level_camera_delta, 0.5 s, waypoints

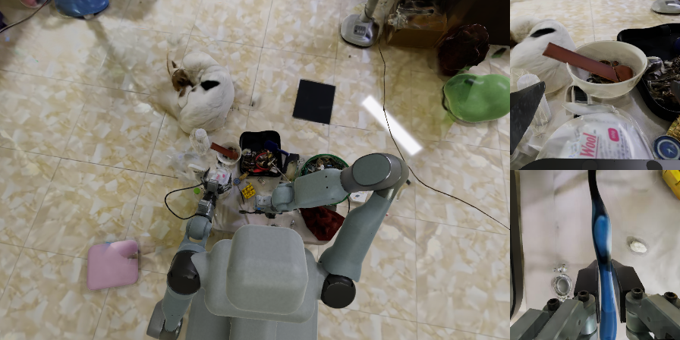R 62 1236 215, -17 98 0, 2 0 100, 12. L -148 1203 403, 23 28 93, 97 2 -24, 101. Camera 1311, 1 95 32, 100 -1 0

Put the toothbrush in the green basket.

R564462526500517500488 L500500500500500500500
